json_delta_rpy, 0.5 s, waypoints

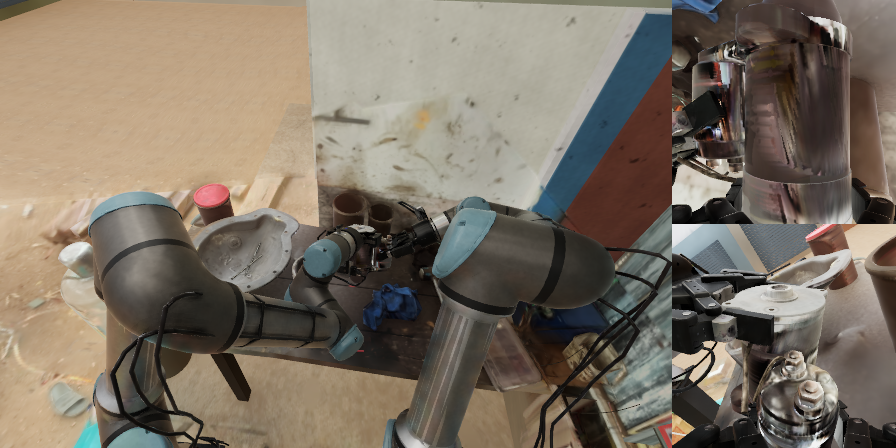R 576 -133 143, -22 87 -44, 87 -3 -50, 57. L 604 -70 203, 79 -31 -52, 27 95 -15, 80. Camera -84 -32 925, 70 4 -71, 6 -100 1

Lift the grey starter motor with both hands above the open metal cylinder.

{"right": {"position": {"x": -8.4, "y": 4.5, "z": 47.5}, "rotation": {"roll": -0.4, "pitch": -8.5, "yaw": -1.1}, "grip": 0.18}, "left": {"position": {"x": -15.1, "y": 4.9, "z": 51.8}, "rotation": {"roll": -0.5, "pitch": -8.6, "yaw": -1.3}, "grip": 0.46}}
